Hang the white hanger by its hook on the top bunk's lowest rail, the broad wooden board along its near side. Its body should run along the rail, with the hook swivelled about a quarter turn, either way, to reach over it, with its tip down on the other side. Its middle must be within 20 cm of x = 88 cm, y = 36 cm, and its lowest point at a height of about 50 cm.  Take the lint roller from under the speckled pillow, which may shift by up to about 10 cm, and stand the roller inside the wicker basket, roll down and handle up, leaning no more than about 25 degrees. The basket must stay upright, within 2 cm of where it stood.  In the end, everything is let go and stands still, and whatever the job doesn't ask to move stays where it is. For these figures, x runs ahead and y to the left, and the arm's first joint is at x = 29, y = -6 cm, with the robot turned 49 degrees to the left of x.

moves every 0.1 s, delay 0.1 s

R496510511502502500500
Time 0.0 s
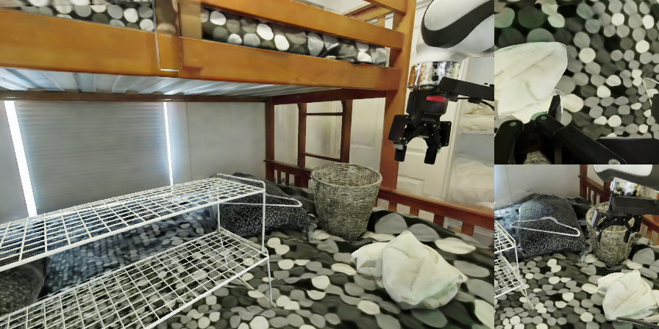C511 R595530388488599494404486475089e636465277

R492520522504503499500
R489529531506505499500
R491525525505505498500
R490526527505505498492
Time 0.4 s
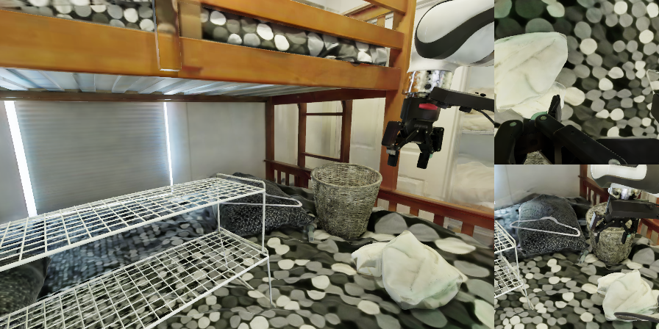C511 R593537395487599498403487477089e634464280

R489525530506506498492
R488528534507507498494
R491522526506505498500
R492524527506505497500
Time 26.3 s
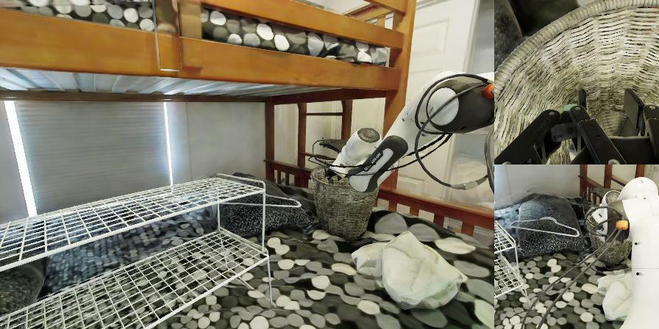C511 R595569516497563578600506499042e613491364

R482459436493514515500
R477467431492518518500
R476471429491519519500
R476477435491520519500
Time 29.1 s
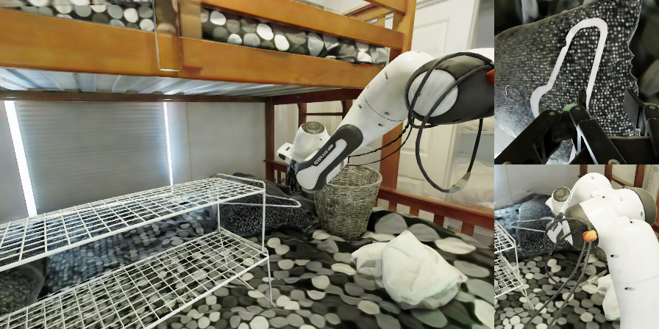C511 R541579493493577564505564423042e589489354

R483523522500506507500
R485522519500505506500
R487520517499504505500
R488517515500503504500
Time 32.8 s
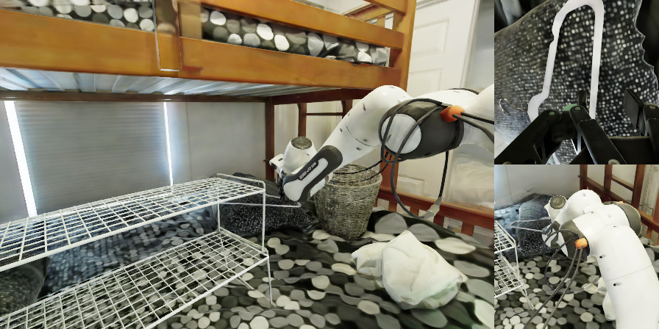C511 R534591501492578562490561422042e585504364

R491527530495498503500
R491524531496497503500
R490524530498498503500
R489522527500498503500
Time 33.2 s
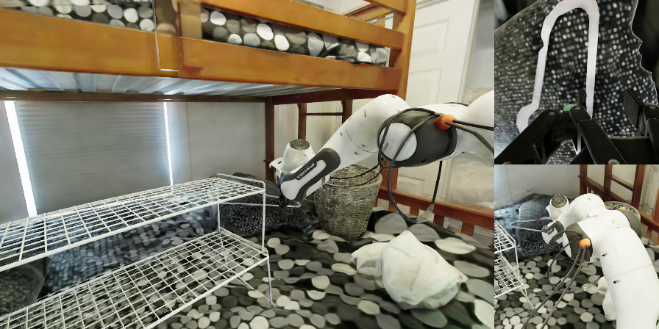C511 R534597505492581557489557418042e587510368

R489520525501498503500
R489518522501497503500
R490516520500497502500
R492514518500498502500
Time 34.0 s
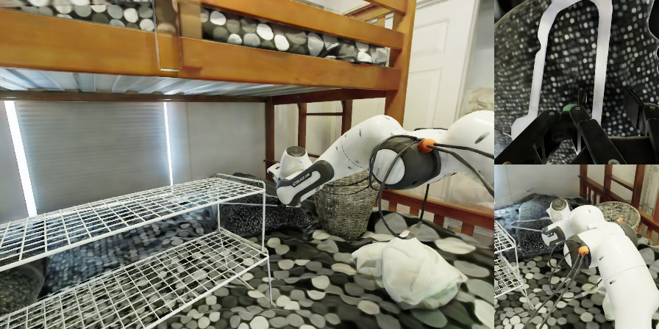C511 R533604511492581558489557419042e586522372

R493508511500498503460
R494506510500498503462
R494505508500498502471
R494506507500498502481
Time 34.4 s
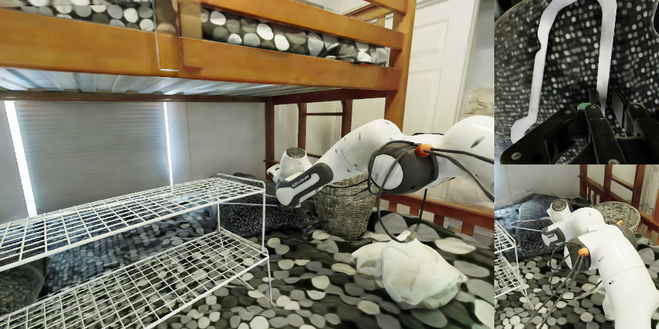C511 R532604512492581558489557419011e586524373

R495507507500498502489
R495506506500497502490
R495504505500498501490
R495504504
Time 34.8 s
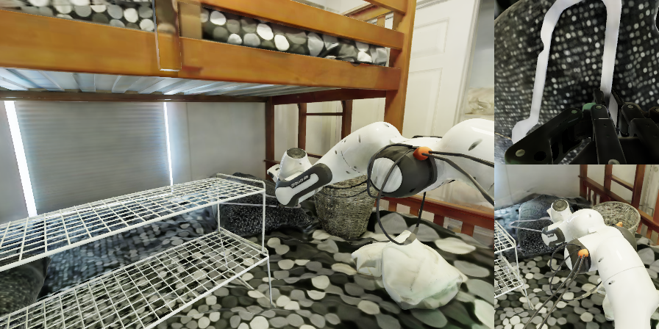C511 R532605513490581557489556418011e587526373

R495504504
R496504504
R496504503
R496504503
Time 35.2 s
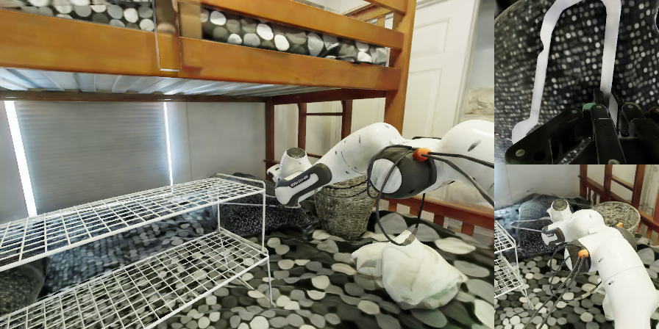C511 R532605513490581557489556418011e586526373

R496504503
R496504503
R496504503
R496503503
R496503503
R496504503
R496504503
R489489497
R481475491501497501490
R476460484
R473447477
R482439466502499498490
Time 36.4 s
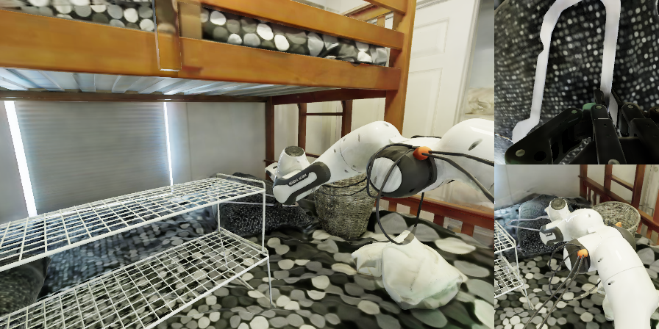C511 R526600512488581558490557419011e585522371

R494436457502500496490
R512444452503502494490
R526453450504502493490
R535461450505502493490
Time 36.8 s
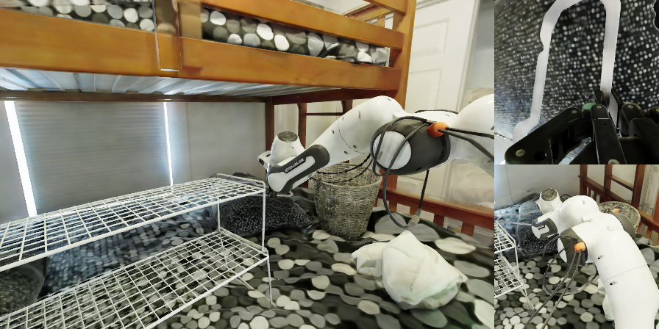C511 R523585502491580559494559419011e583508364

R531472460504502495490
R530474459505502496490
R528472458506501496490
R529469455507501496490
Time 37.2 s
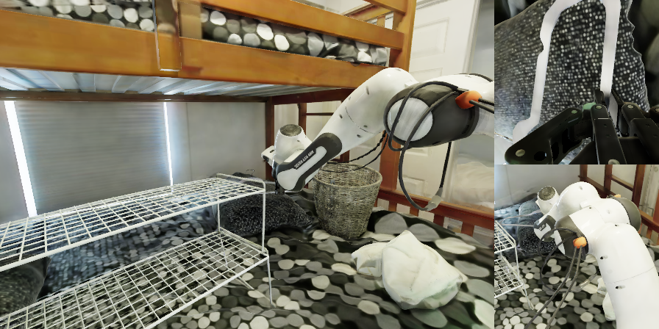C511 R531580493499579562498562421011e583494356

R523472462505501498490
R523471460505500498490
R524469459505500498490
R527468456506500497490
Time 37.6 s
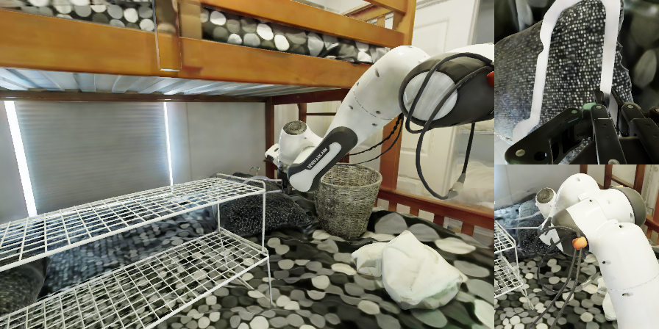C511 R537575485504576565503565424011e584485347

R521473462505500499490
R520473460505500499490
R521472459505499499490
R524471455505499498490
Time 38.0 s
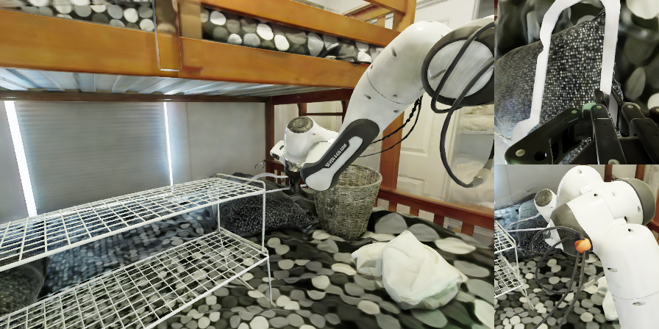C511 R543569476510572569507568427011e586478338

R519476462504499500490
R521476460503500500490
R523475458503501499490
R526473454504501497490
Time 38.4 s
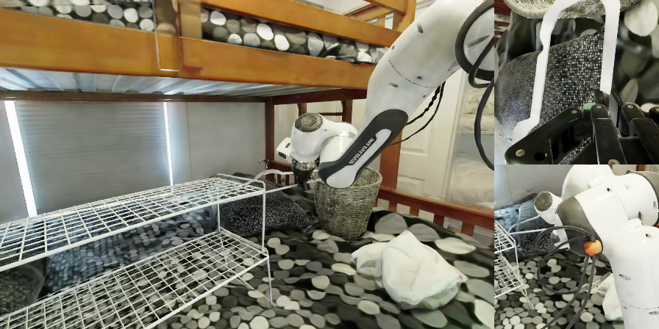C511 R549564468513568572512571431011e592471330

R520477461503501499490
R520477459503500500490
R522476458503500499490
R525475454504500498490
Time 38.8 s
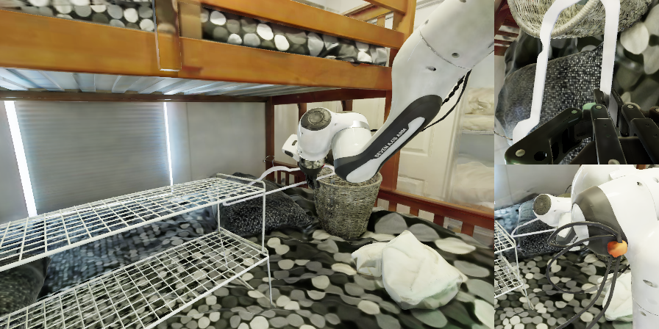C511 R555558459518564575516573433011e601466324

R519480461
R519479460503499500490
R520477459504499499490
R522475455505499498490
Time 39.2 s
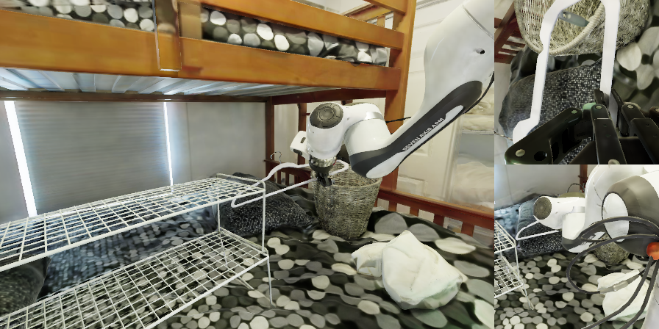C511 R562552450523560577521574436011e613462318

R515479462504498500490
R520474456504498499490
R528467450506498496490
R534459444507498494490
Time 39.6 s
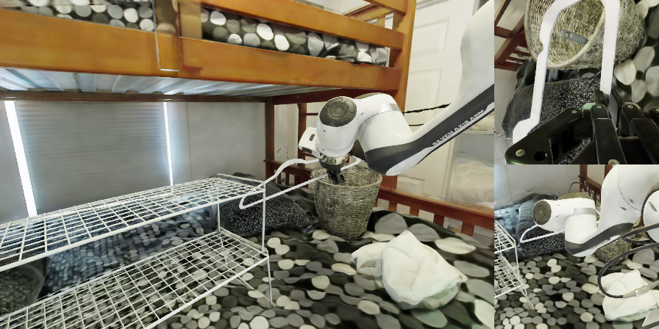C511 R568546441528555579525575439011e628461312

R538453440508497493490
R542449442508496492490
R544446445508496491490
R545444450509496490490
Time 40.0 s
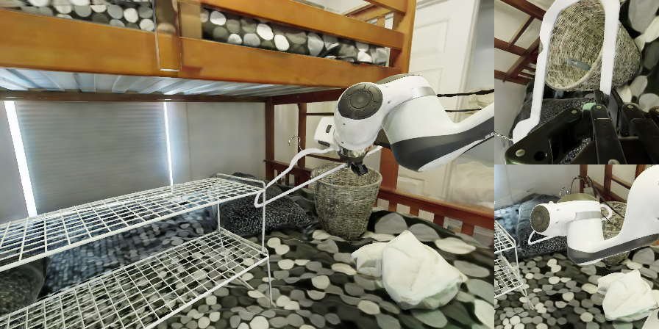C511 R579532426534546582533576444011e645464302

R544442455509496489490
R542439462510496489490
R541437468510496489490
R539434477510496489490
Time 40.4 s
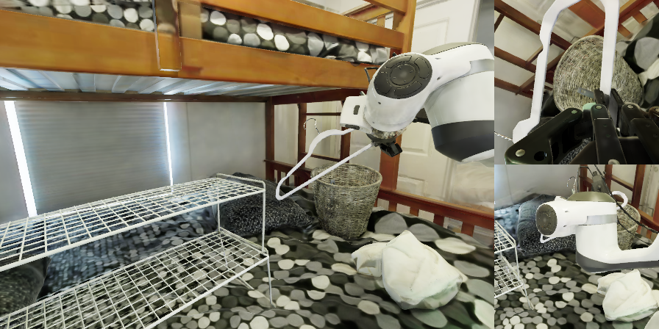C511 R591514415539535585543575450011e660471289

R537432484509496489490
R533431494509497489490
R530430501509497489490
R527428507509498489490
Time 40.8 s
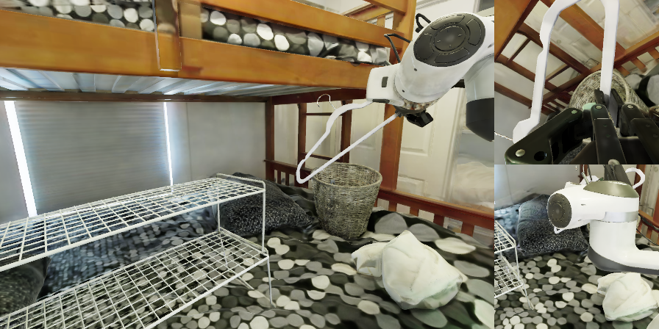C511 R602493412541523588553573457011e668478280

R524426512508498489490
R522425514508498489490
R520424516508497489490
R519424518508497489490
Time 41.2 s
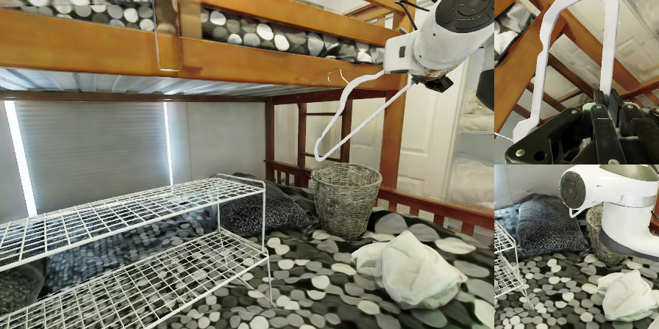C511 R610472415544511589561569461011e670481277

R520425520508496489490
R513448518505496493490
R505471515503496496490
R498488512502496498490
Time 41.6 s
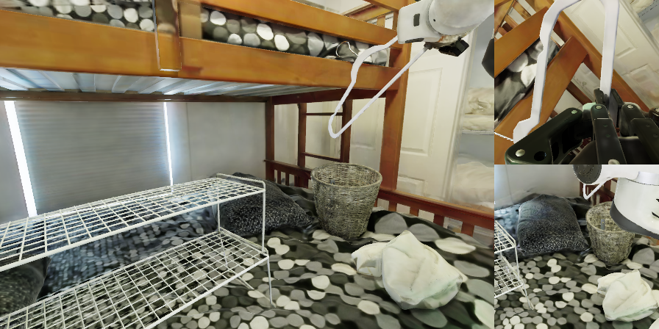C511 R617454417545503589566566465011e669481275

R494495511501496499490
R494496510501496499490
R495496510501496499490
R497496508501497500490
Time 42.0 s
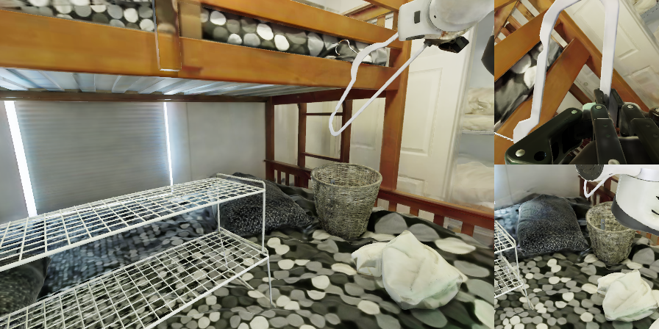C511 R615454418543502590568565466011e669480276

R499497505
R499498502
hold
hold
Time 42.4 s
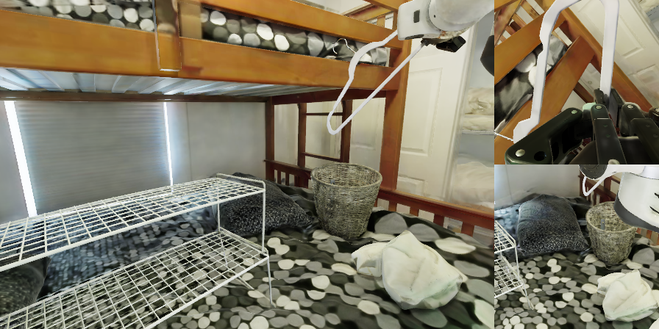C511 R615453420542502591568566467011e668480276

hold
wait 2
R491499512502501500490
R483497524503502501490
R479496530504502501490
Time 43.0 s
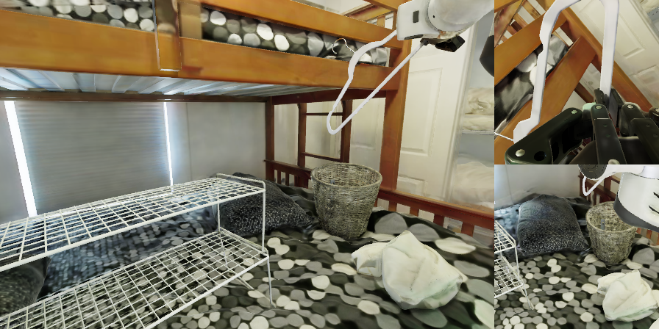C511 R614453421542500591568565468011e666478277

R475496537503502502490
R473496541502501502490
R476495537
R479495531
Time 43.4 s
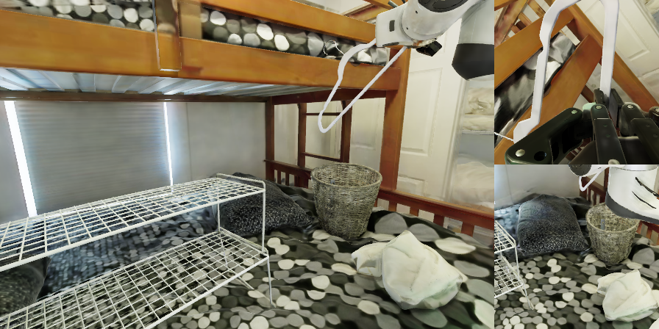C511 R608452431543499590568566468011e659472283

R484496522
R488498514502500503490
R492503507502499503490
R494507503502499503490
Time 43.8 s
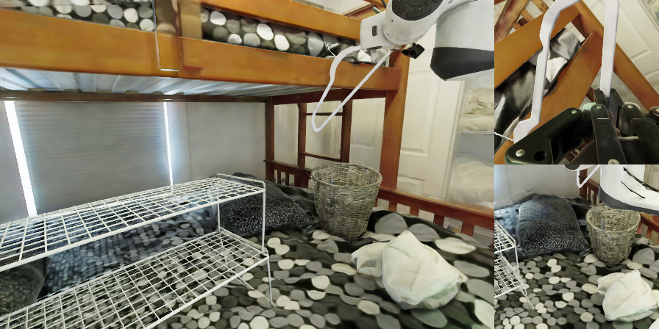C511 R605452437544498590568566468011e654468288

R495512501501499503490
R496518499
R496530498503499504490
R497541496506499505490
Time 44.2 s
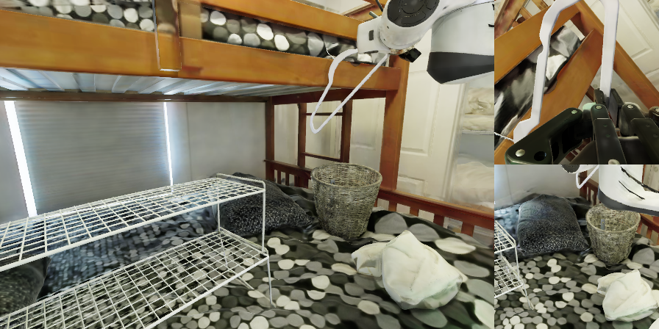C511 R604456438544498590568566468011e653467288

R498550496510499507490
R499553496513499509490
R504547501508494512490
R509540507502489514490
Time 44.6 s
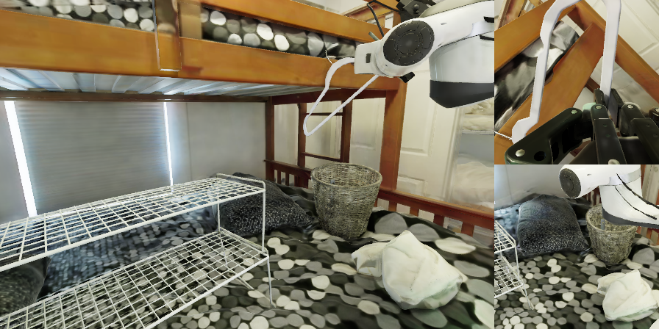C511 R604467439542492590563575477011e654468288

R512532511498484515490
R514528512496481516490
R510527512496479517490
R507527512496479517490
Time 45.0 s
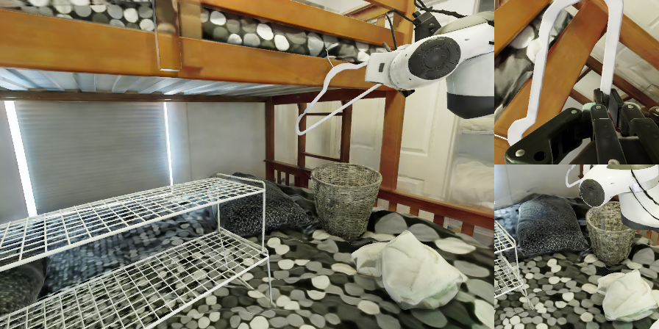C511 R609475445528499596554583485011e659471288

R503526514497478518490
R498522516498478518490
R496518519499478519490
R494516521499478519490
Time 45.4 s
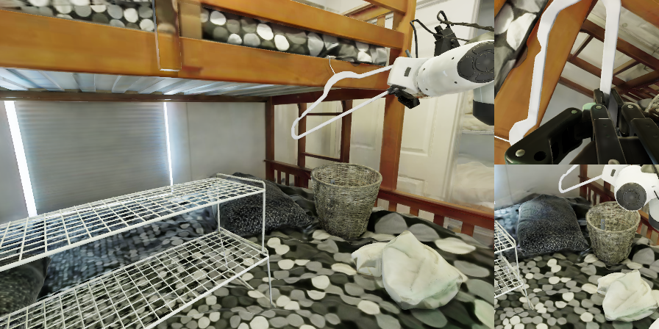C511 R613483451507505600545589492011e668476290

R491515523499478519490
R489515525500478519490
R486515526501477519490
R484516527501477520490
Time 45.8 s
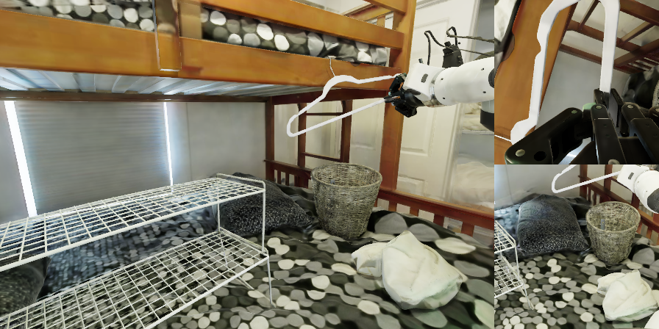C511 R614489458486506599533594499011e677484300

R482516528501476521490
R480516529502476521490
R477515530503475521490e539595575
R474516532505475521490e529603579
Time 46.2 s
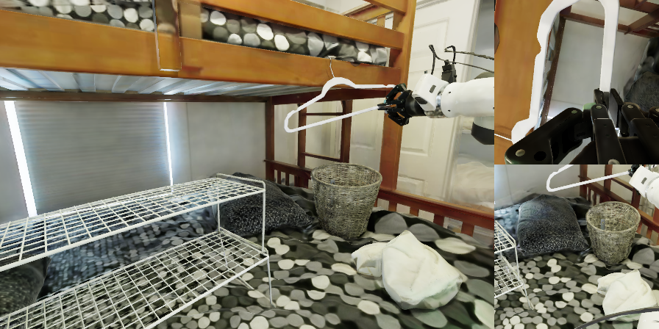C511 R612495467465503594519598504011e687499316

R472516533507475520490
R471516534508475520490
R476511526506481517490
R476509524506484515490
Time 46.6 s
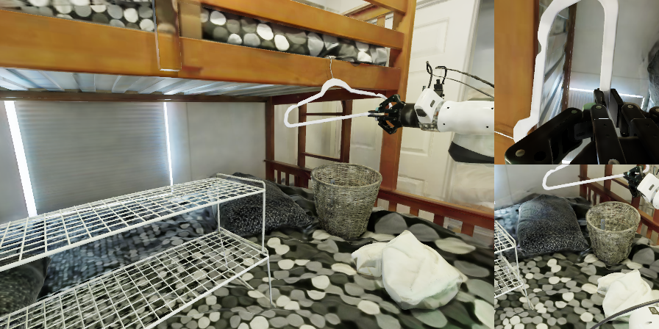C511 R608501475446492584503599511011e691519333

R477506519506486513490
R478504517507487511490
R481502512505490509490
R480503510505492508490
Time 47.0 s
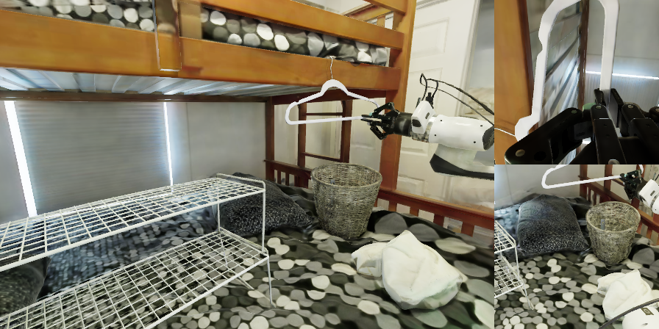C511 R605503480439483577494598516011e688532345

R480503508504493507490
R479502507504493507490
R481501505504494506490
R480501503504495506490e488518516
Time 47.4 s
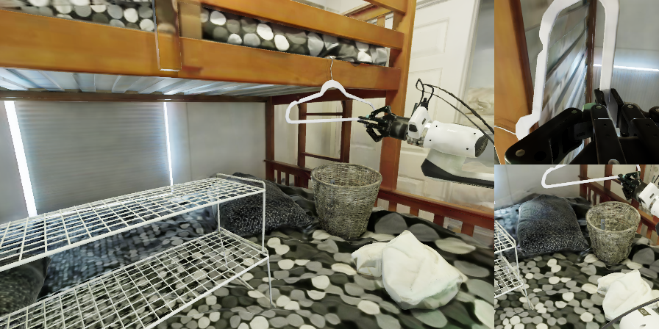C511 R603505482436479574489598519011e685537350

R478501502504495506490e488517515
R479502501502495505490
R477504500501496505490
R477503497500496504490
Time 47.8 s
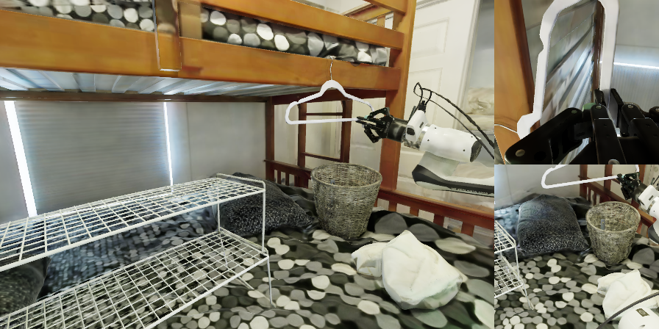C511 R602505483435475572487597523011e684540352

R479503497500497504490
R480502497499497504490
R480502496499497504490
R480502496499497504490
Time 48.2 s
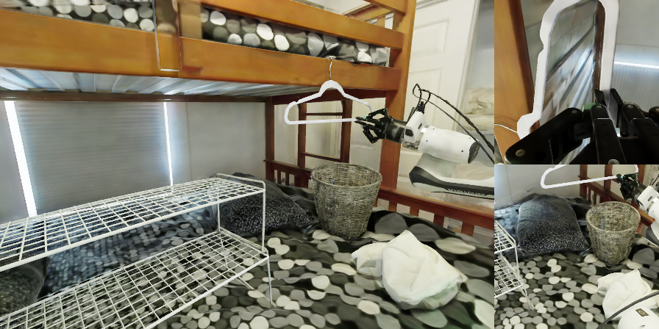C511 R602505484435474572487596523011e683541353

R480502496499497504490
R481502497499497504490
R483502498499497503490
R488501500499498503490
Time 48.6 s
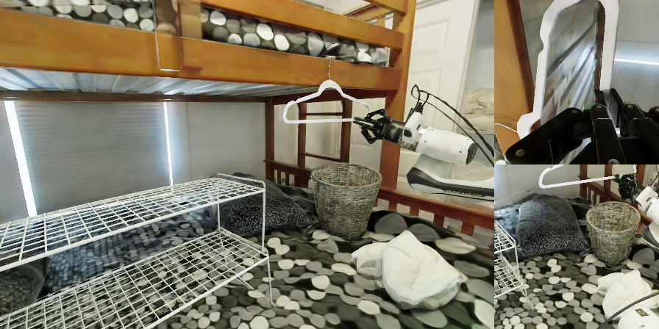C511 R598505482434473570485596523011e683542354

R495501501
hold
R504499502
R504498501
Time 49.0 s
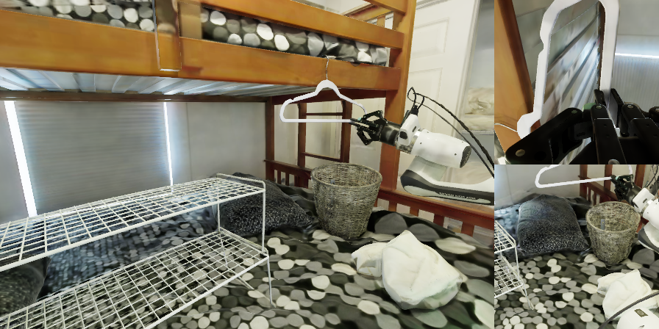C511 R596506482433471569482596522011e682544355

R504498501
R503498501
R502498501
hold
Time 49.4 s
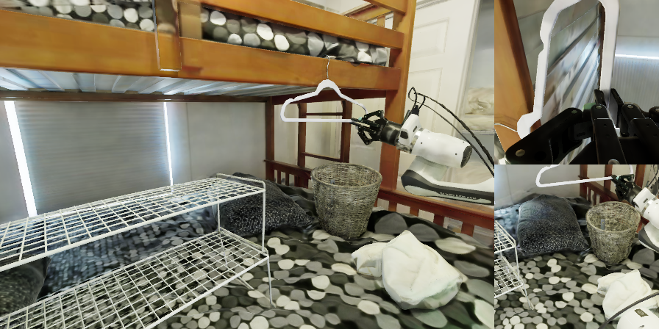C511 R597506483434471570482596522011e682544354

hold
hold
hold
hold
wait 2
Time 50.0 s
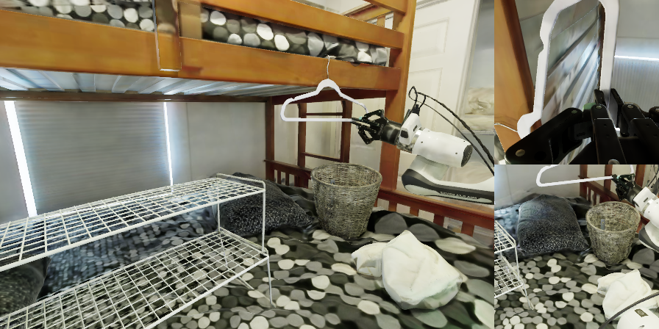C511 R597505483434472570482596522011e682544354

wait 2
R500502500
R500502500
R500502500
R499505502
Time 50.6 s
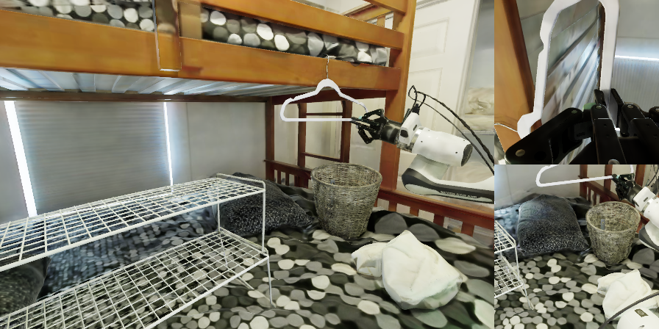C511 R597505483434472570483596522011e682543354

R498507503
R498507503500500499532
R498505503500500499532
R498502502500500500530
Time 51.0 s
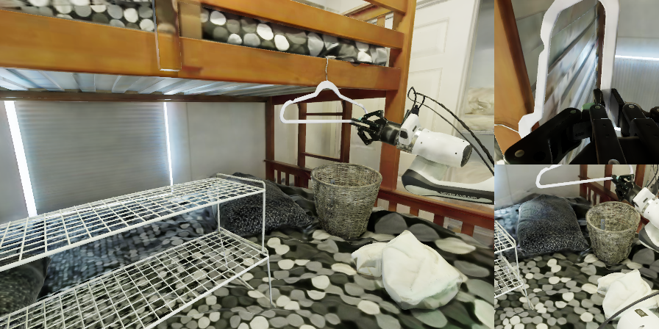C511 R597506483434473570483596522022e682543354

R498502502500500500521
R498502502500500500512
R498502502
R498502502
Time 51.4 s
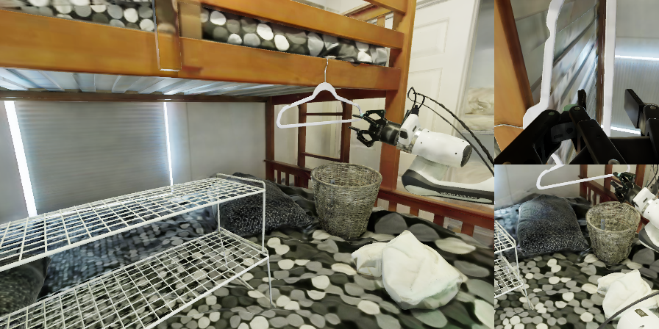C511 R597506483434473570483596521043e682543354

R498502502
R499502502
R500501502
R501500502
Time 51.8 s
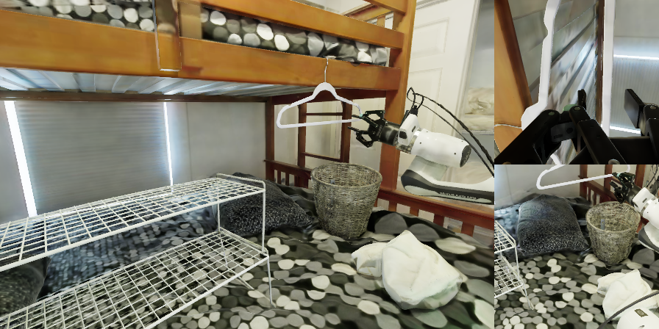C511 R596507483434473570483596521043e682543355

R502500502
R502500502
R511503490
R520506478
R526509469
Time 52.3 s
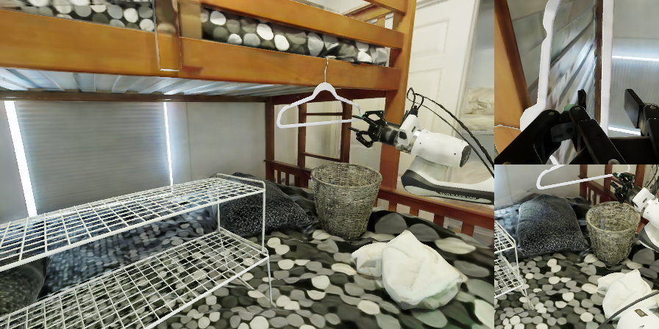C511 R597507483434473570484596521043e683544353

R529505457
R528500450
R523496448
R513495457
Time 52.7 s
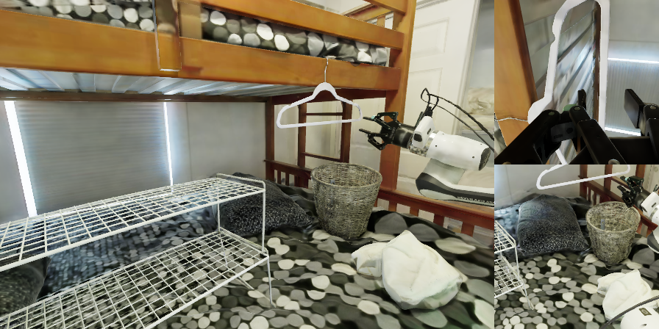C511 R607508475435474571484596521043e689544345

R508493462
R504492466
R502490469
R503489471
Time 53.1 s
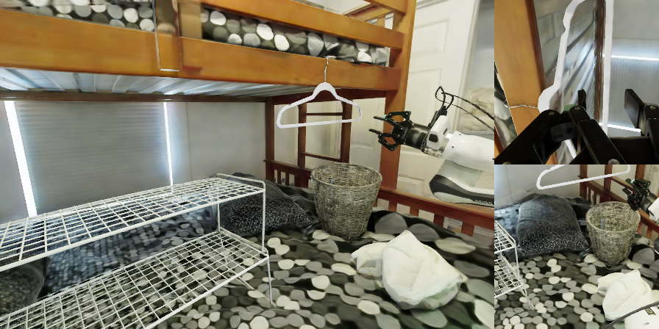C511 R610508467434474571484596521043e693544338

R504489473
R504489476
R504490478
R504490479e508493481
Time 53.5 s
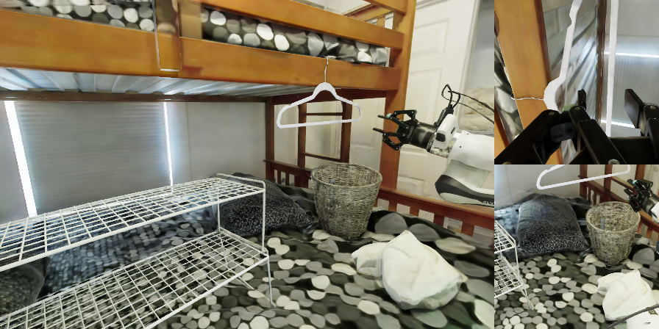C511 R611507463434473570483596521043e695543334

R503490479e508492481
R503491481
R500496483
R500498487
